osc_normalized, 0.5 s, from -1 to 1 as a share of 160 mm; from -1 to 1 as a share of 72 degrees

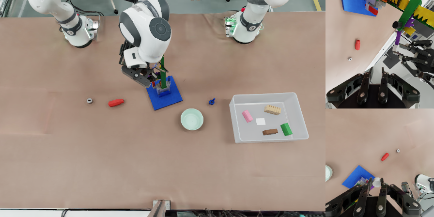R 430 -85 247, -8 -31 -95, -44 -84 31, 29. L 350 -168 253, 88 -34 -33, 47 57 67, 28. Camera 871 50 1022, -35 -4 -94, 0 100 -4

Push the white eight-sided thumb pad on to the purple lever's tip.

[0.011, -0.022, 0.016, -0.001, -0.003, 0.000, -0.01, 0.000, 0.000, 0.000, 0.000, 0.000, 0.000, 0.34]
